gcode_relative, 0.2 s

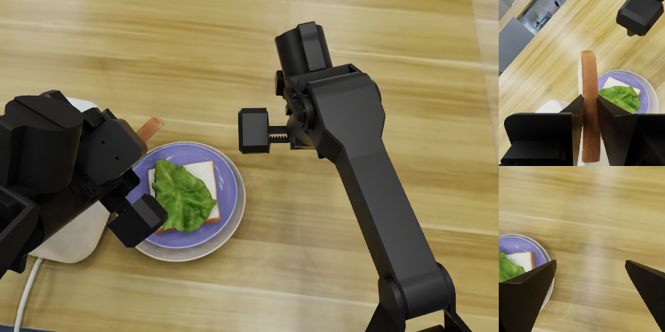R 433 -91 150, 39 8 -92, 15 -99 -2, 86. L 327 131 252, 74 -15 -65, -55 -70 -46, 12. Camera 88 -53 728, 44 5 -89, 11 -99 0

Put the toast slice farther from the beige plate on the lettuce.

T1 G91 G1 X-0.1 Y-1.2 Z-0.2 A0.1 B-0.2 C-0.2 S86.0
T2 G91 G1 X4.1 Y-22.2 Z-34.5 A12.8 B-9.2 C-14.0 S11.1
